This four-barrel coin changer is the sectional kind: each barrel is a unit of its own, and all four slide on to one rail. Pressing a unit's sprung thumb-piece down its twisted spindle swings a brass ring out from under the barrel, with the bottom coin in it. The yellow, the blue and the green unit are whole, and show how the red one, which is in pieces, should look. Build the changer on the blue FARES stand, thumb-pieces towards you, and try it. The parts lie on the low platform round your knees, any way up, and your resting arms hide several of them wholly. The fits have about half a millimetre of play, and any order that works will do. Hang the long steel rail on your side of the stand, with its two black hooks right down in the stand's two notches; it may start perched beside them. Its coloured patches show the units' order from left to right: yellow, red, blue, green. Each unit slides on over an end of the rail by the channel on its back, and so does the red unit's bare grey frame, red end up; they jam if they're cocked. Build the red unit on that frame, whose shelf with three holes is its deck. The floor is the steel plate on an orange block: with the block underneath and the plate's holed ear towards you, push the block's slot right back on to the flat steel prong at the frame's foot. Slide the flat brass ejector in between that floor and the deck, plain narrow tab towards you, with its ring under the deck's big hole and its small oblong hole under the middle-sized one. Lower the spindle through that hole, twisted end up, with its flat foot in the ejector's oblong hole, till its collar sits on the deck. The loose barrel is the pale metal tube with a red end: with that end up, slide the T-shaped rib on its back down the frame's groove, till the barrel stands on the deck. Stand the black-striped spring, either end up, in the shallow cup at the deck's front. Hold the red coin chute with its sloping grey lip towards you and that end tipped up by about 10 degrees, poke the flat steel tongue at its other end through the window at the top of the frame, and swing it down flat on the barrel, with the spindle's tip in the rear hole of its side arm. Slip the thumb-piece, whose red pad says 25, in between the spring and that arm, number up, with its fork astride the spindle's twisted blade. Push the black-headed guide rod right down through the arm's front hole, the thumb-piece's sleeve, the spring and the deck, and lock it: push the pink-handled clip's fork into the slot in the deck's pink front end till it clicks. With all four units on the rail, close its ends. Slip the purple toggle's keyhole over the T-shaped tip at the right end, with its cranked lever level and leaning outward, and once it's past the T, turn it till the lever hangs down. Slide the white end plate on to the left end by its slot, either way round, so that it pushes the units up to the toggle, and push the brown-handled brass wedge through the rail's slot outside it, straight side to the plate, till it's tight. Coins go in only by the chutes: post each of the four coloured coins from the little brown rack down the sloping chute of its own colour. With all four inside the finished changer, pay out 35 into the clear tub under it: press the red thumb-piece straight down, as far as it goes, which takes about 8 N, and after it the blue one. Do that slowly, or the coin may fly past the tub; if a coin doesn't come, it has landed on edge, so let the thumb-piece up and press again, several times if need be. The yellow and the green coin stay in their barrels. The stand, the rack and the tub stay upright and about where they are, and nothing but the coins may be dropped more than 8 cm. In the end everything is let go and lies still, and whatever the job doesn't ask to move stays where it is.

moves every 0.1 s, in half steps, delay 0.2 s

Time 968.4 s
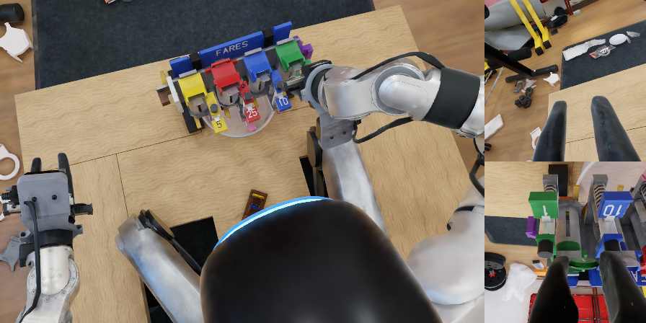C577 R523638318480584551406499465023e575593280 L430629282472526592590540516020e445601196

R507488516506504500490
R507488516504506500490
R507488516504506502490
R507488516504506502490
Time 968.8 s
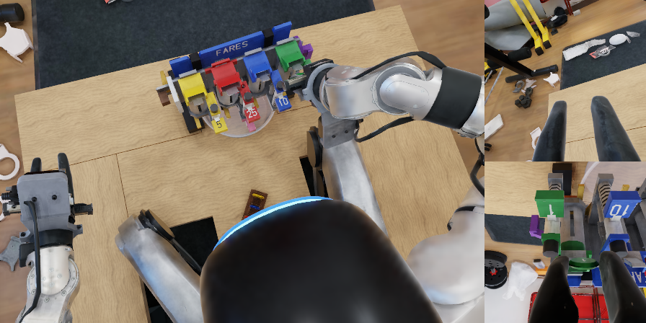C577 R524638318480584551406500465023e575593280 L430629282472526592590540516020e445601196

R505488515504504502490
R505488515506504502490
R505488515506504502490
R505488515504504502490
R506486518506506502490
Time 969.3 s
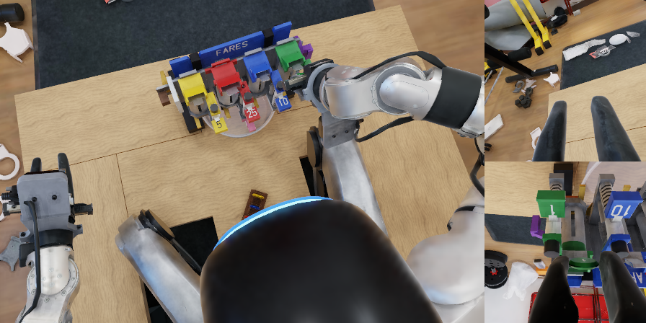C577 R524639318480584551406499465023e575593280 L430629282472526592590540516020e445601196

R507486516504506502490
R505486515504504502490
R507486516504506502490
R504486517506504502490
R504486517506506502490
R506486518506506502490
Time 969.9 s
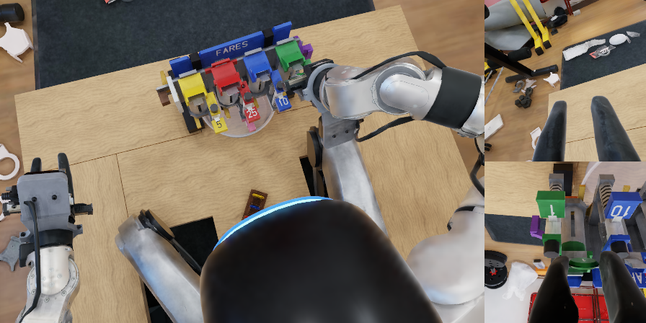C577 R524639318480584551407500464023e575593280 L430629282472526592590540516020e445601196

R505486515506506502490
R505488515506504502490
R507488516504506502490
R505488515504504502490
R505488515504504502490
R505486515506504502490
R505486515506504502490
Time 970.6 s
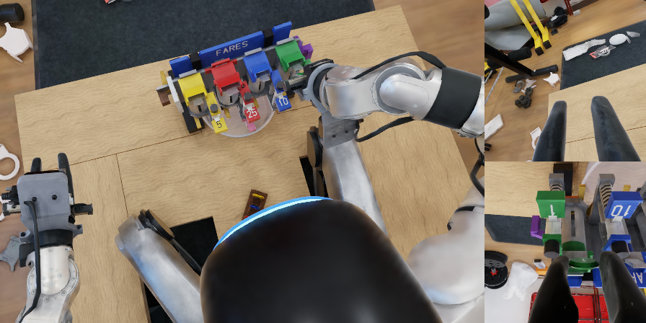C577 R524639318480584551407500465023e575593280 L430629282472526592590540516020e445601196

R505486515506506502490
R506486518504506502490
R504486517504506502490
R505486515504504502490
R505486515506504502490
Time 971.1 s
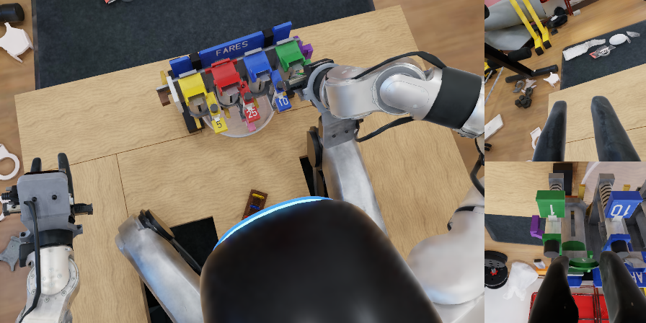C577 R524638318480583551406500465023e575593280 L430629282472526592590540516020e445601196

R505486515506504502490
R507486516506506502490
R505486515504506502490
R505486515504506502490
R505486515504504502490
R505488515506504502490
R505488515506504502490
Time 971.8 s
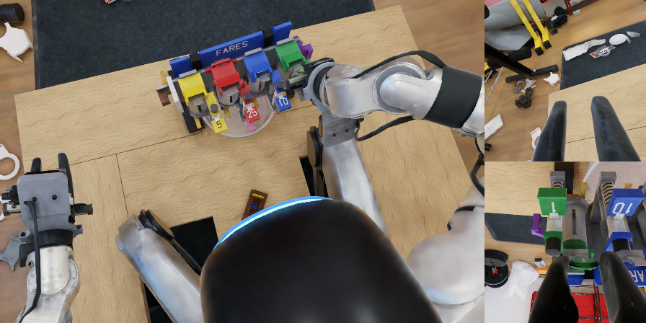C577 R524638318481583552406500465023e575593280 L430629282472526592590540516020e445601196

R505486515506504502490
R503486514504504502490
R505486515504506502490
R505486515504506502490
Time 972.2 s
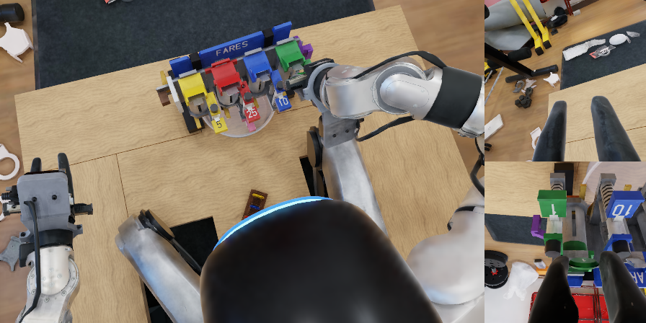C577 R524638318480584551406500465023e575593280 L430629282472526592590540516020e445601196

R505488515506504502490
R503488514506504502490
R505486515506504502490
R503486514504504502490
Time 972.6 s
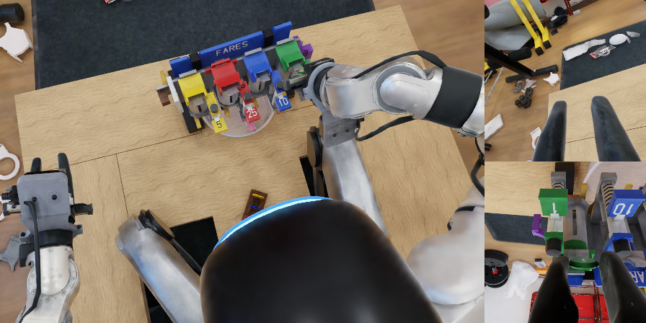C577 R524638318481583552406500465023e575593280 L430629282472526592590540516020e445601196

R503488514504504502490
R503488514504504502490
R503488514504504502490
R503488514504504502490
R503488514503504503490
R503488514505506504490
R503486514506506502490
R505486515506506502490
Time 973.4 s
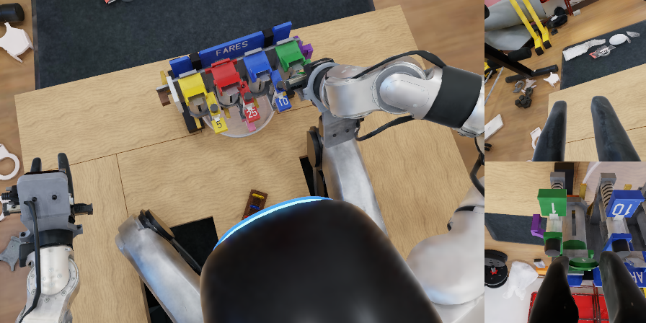C577 R524638318480584551407500464023e575593280 L430629282472526592590540516020e445601196

R503486514504504502490
R503486514504504502490
R503488514504504502490
R503488514506504502490
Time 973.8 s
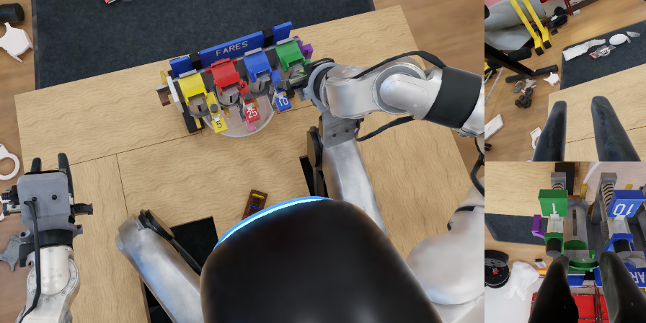C577 R524638318481583552406500465023e575593280 L430629282472526592590540516020e445601196

R503488514506504502490
R505488515504504502490
R505488515503504503490
R505488515504504502490
R505488515506506502490
R505488515504506502490
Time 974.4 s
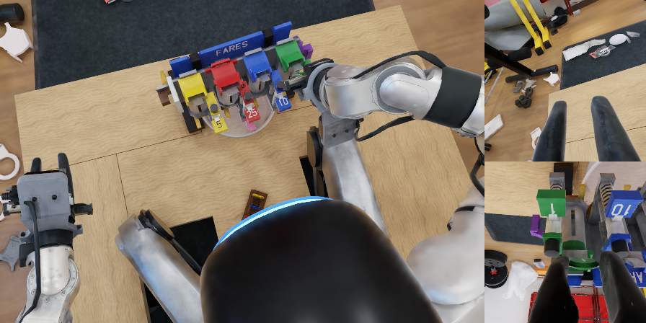C577 R524638318480584551407500464023e575593280 L430629282472526592590540516020e445601196

R505488515504506502490
R505488515504504502490
R503488514506504502490
R503488514506504502490
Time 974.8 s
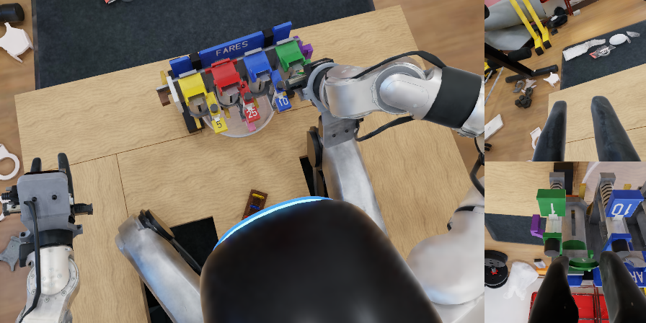C577 R524638318480584551406500465023e575593280 L430629282472526592590540516020e445601196

R505488515504504502490
R505488515504504502490
R505488515504504502490
R505486515506506502490
R505486515506506502490
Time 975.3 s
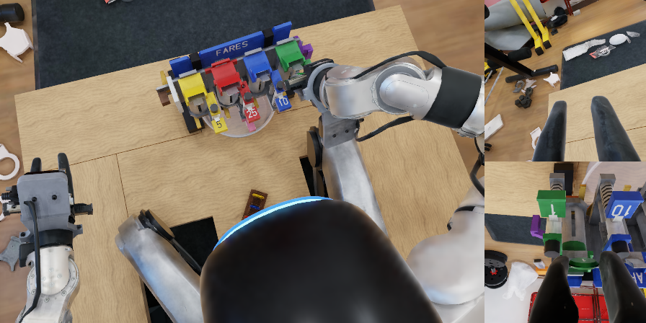C577 R524639318480584551407500464023e575593280 L430629282472526592590540516020e445601196

R505486515504506502490
R505488515504504502490
R505488515504504502490
R503488514506504502490
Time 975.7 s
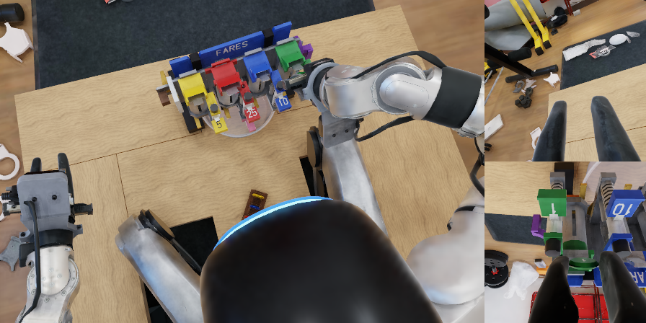C577 R524638318481583552406500465023e575593280 L430629282472526592590540516020e445601196

R503488514504504502490
R505488515503504503490
R505488515504506502490
R503488514506504502490
R505488515506506502490
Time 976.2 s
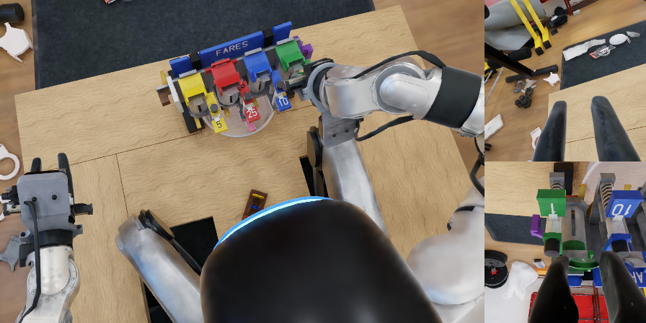C577 R524638318480584551407500464023e575593280 L430629282472526592590540516020e445601196

R505488515504506502490
R505486515504504502490
R505488513504504502490
R503486514504504502490
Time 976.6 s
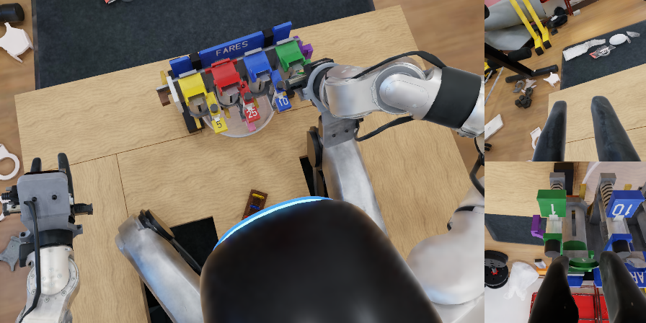C577 R524638318481584551406500465023e575593280 L430629282472526592590540516020e445601196

R505486515506506502490
R505486515506506502490
R505486515506504502490
R505486515504504502490
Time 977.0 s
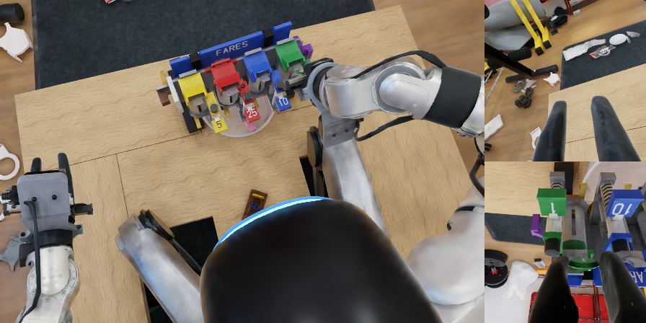C577 R524638318481583552406500465023e575593281 L430629282472526592590540516020e445601196

R505486515504504502490
R505486515504504502490
R505486515506504502490
R505486515506504502490
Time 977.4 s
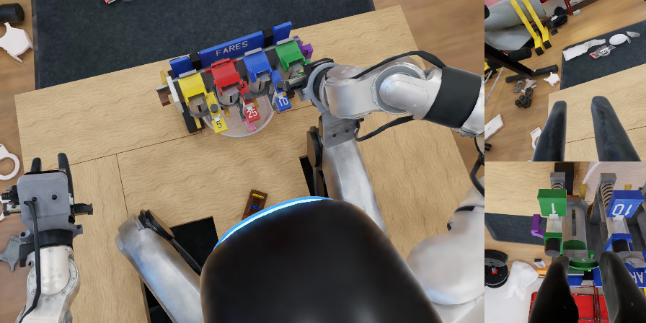C577 R524638318481584551407500464023e575593280 L430629282472526592590540516020e445601196

R504486517506506502490
R505486515503506503490
R505486515503506503490
R505486515506506502490
R504486517506504502490
R504486517506506502490
R505488515504504502490
R505488515504504502490
R505488515504504502490
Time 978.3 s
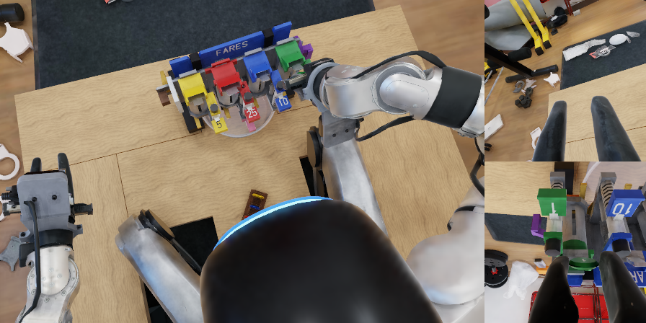C577 R524638318481583552406500465023e575593280 L430629282472526592590540516020e445601196

R503486514506504502490
R503486514506506502490
R504488512503504503490
R502488512503504503490
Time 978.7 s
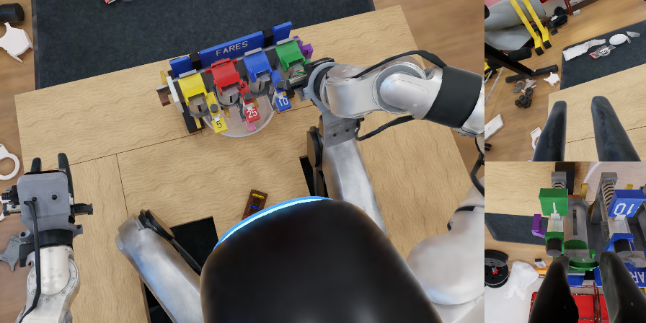C577 R524638319481583552406500465023e575593280 L430629282472526592590540516020e445601196

R502488512
R502490512
R502490512
R502488512
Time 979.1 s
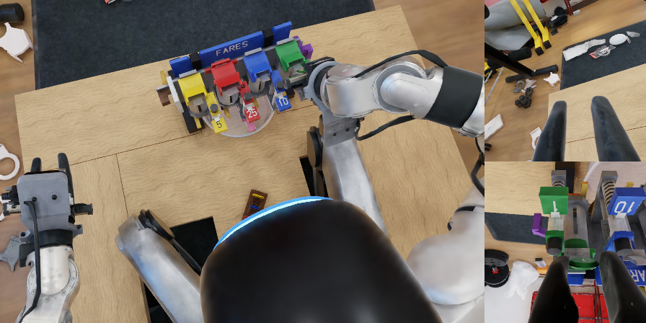C577 R524638319481583552406500465023e575593280 L430629282472526592590540516020e445601196

R501488509
R501490509
R500490511
R502490512
R502490512
R501490509
R501490509
R501490509
R502490512
R502490512
R501492509
R501492507
R501492507
R500492506
R501492507
R501492507
R501492507
R501492507
R501492507
R502494505
R500496504
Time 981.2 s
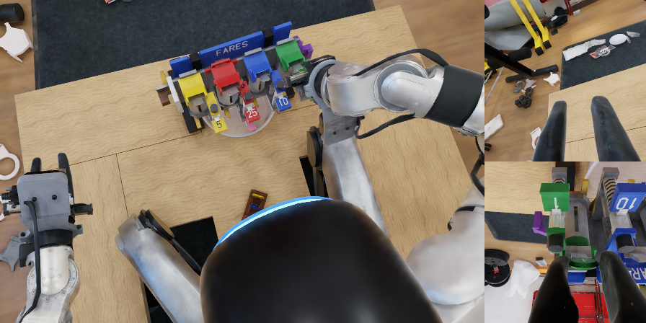C577 R524638319480583552406500466023e575592281 L430629282472526592590540516020e445601196

R500496504
R500496504
R501496503
R501496503
R500496504
R500498504
R500498504
R498490510498502499490
R496484516496500498490
R497488514
R499494508
R499504497
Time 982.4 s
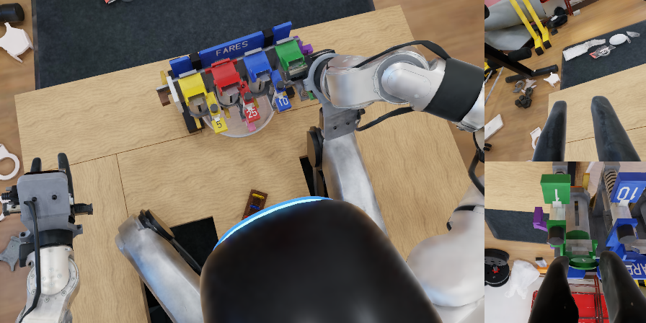C577 R524635322481583553406500466023e574592281 L430629282472526592590540516020e445601196

R499504497
R499502497
R497502497
R499502497
R499502497
R499502497
R499502497
R499502497
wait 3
R497506501
R496512505
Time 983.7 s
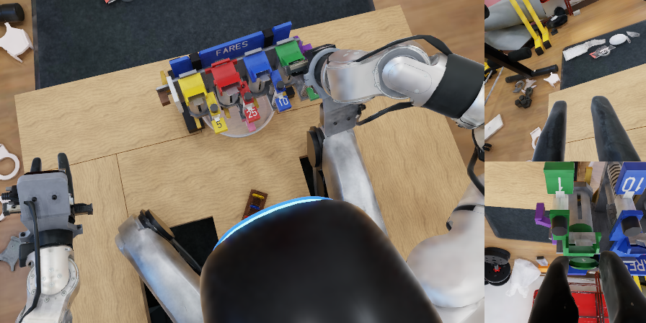C577 R524635322481583552406500466023e573592281 L430629282472526592590540516020e445601196

R497512507
R500512511
R500514511
R501512509
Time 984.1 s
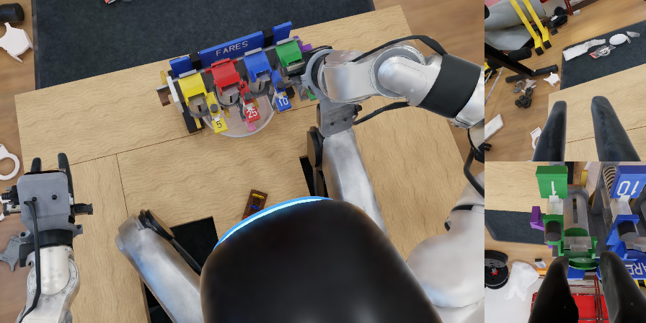C577 R523637322480584551406499466023e573593282 L430629282472526592590540516020e445601196

R501508507
R503504503
R504504502
hold
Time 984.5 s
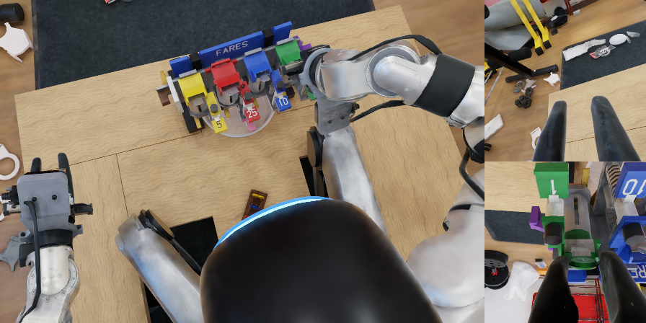C577 R523638323481584551406499466023e572593282 L430629282472526592590540516020e445601196

hold
R504502502
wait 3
R501504503
R501506503
R501506503503498499490
R499506502
R499504502
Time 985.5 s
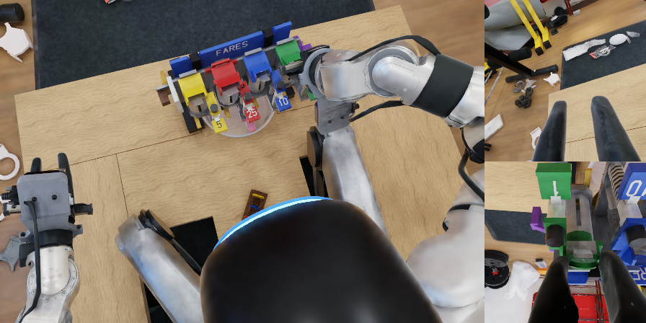C577 R523639324481584552406500465023e572594282 L430629282472526592590540516020e445601196

hold
hold
hold
hold
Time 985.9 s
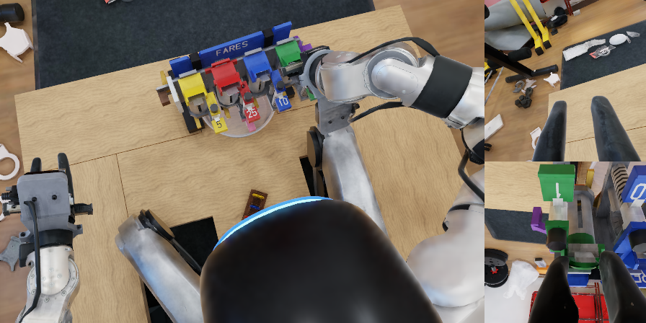C577 R523640324481583552406500465023e572594282 L430629282472526592590540516020e445601196

R497500501
R497498503
R497498503
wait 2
R500500500
hold
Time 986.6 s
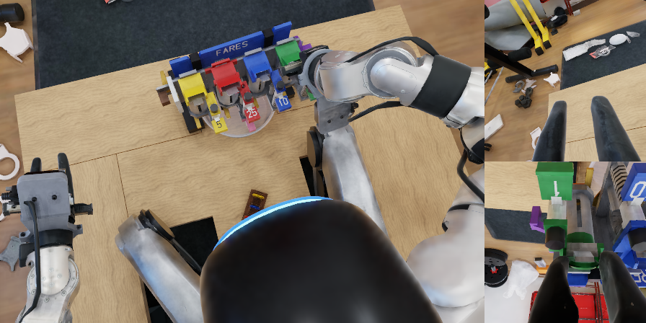C577 R523640324481583552406500465023e572594282 L430629282472526592590540516020e445601196

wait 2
R500500500500500500514
R500500500500500500509
R500500500500500500506
R506500502
R506500502
R506500502
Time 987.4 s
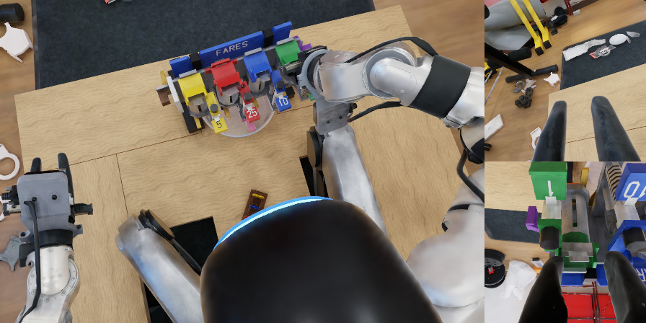C577 R522639324479583551407499464031e572594282 L430629282472526592590540516020e445601196

R506500502
R506500502
R506500502
R506500502
